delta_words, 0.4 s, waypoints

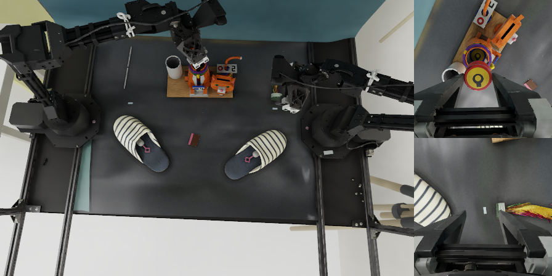R 247 813 342, -36 93 5, 16 1 99, 49. L -31 723 442, 21 97 14, 50 1 -87, 41. Camera 943, 1 97 23, 100 -1 0

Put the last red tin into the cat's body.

R away 1 tipaway 0 open 1 L right 6 down 21 away 3 tipaway 0 close 12
